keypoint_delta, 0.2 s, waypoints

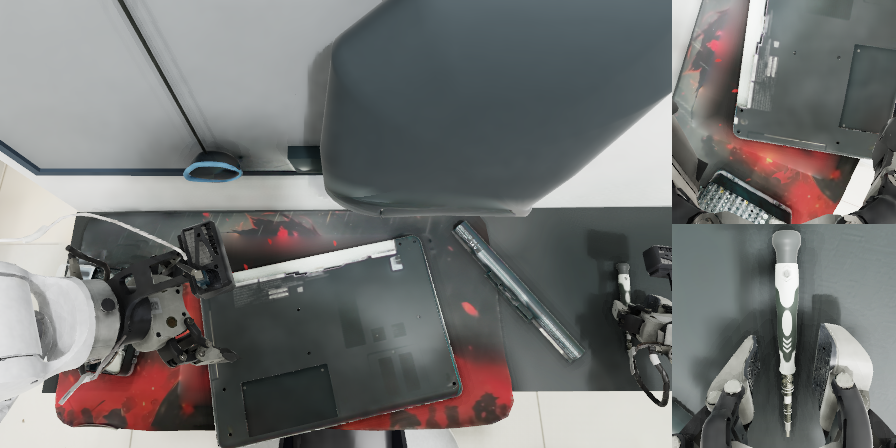R 468 743 112, 5 87 50, 99 0 -10, 40. L -144 558 91, 56 80 23, 36 2 -93, 120. Camera 760, -1 94 33, 100 1 0

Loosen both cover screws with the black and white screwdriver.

R501502499539501497459500506 L495494504500500499500502499
